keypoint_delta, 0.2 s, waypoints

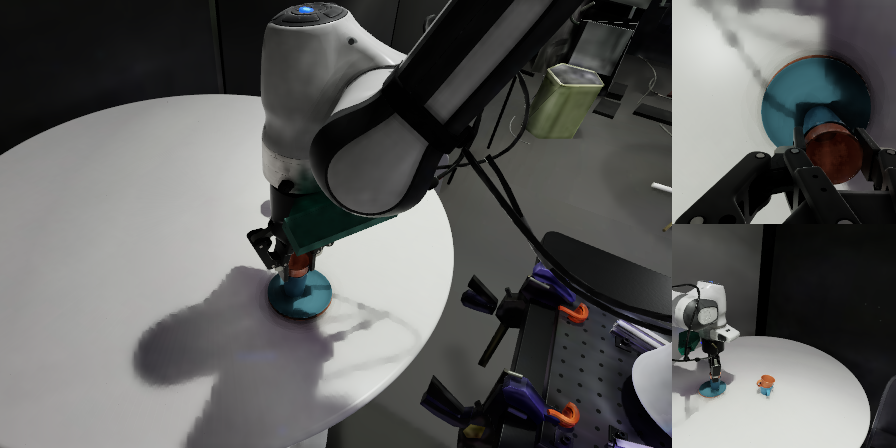R -13 456 396, 0 100 0, -85 0 -53, 41. Camera 519, 7 68 73, 100 -10 0

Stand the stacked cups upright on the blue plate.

R506500497520500512481501487
